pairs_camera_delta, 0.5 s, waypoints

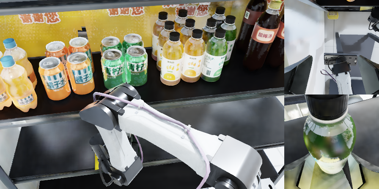R -51 147 898, 26 -54 80, 97 17 -20, 61. L -359 -79 338, -9 34 94, 98 -12 13, 87. Camera 486, 0 -73 -69

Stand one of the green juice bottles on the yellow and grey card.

R: position x=-3 y=-1 z=+4 rotation rx=+0.2 ry=-1.3 rz=-0.7 grip=-41 | L: position x=+0 y=+0 z=+0
